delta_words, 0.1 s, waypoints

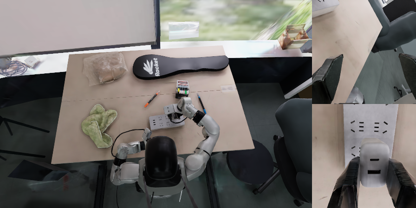R 94 979 343, -24 97 -8, -19 3 98, 29. L 19 969 186, 94 25 23, 33 -80 -51, 69. Camera 1066, -2 92 39, 100 2 0

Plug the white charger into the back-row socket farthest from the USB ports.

R right 2 up 4 away 6 tipaway 1 cw 2 tipleft 1 close 29 L left 2 down 6 near 1 ccw 1 tipleft 1 close 1
